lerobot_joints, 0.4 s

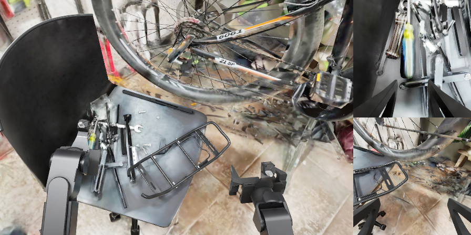R joints 4 5 -2 -104 -4 1 32, 444 -227 91, 93 1 -37, 1 -100 2, 100. L joints 22 -9 -5 85 8 -6 -79, 510 230 62, 44 -1 -90, -15 -99 -6, 44. Camera 156 42 826, 53 -9 -84, -8 -100 5
{"right_j1.pos": 4.5, "right_j2.pos": 4.8, "right_j3.pos": -1.5, "right_j4.pos": -104.1, "right_j5.pos": -3.9, "right_j6.pos": 0.8, "right_j7.pos": 31.6, "right_grip.pos": 100, "left_j1.pos": 21.7, "left_j2.pos": -8.5, "left_j3.pos": -4.5, "left_j4.pos": 84.6, "left_j5.pos": 8.0, "left_j6.pos": -6.0, "left_j7.pos": -79.4, "left_grip.pos": 44}

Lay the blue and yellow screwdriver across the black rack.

{"right_j1.pos": 4.5, "right_j2.pos": 4.8, "right_j3.pos": -1.5, "right_j4.pos": -104.1, "right_j5.pos": -3.9, "right_j6.pos": 0.8, "right_j7.pos": 31.6, "right_grip.pos": 99, "left_j1.pos": 22.3, "left_j2.pos": -9.1, "left_j3.pos": -4.9, "left_j4.pos": 84.5, "left_j5.pos": 8.1, "left_j6.pos": -5.3, "left_j7.pos": -79.4, "left_grip.pos": 44}
